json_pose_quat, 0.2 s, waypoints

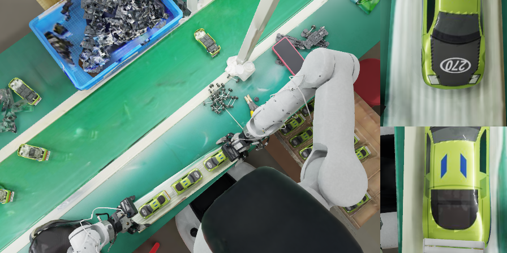R 196 -141 21, -3 76 -65, 99 -8 -13, 114. L 244 267 25, -17 -74 -65, -98 6 18, 114. Camera 244 13 1168, 12 -10 -99, -64 -77 0
{"right": {"position": [0.196, -0.141, 0.021], "rotation": [0.323, -0.685, -0.598, -0.261], "gripper": 0.114}, "left": {"position": [0.244, 0.267, 0.025], "rotation": [0.354, 0.650, -0.635, 0.218], "gripper": 0.114}}

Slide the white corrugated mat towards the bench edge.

{"right": {"position": [0.182, -0.145, 0.018], "rotation": [0.331, -0.685, -0.600, -0.247], "gripper": 0.112}, "left": {"position": [0.224, 0.269, 0.020], "rotation": [0.362, 0.653, -0.631, 0.209], "gripper": 0.112}}
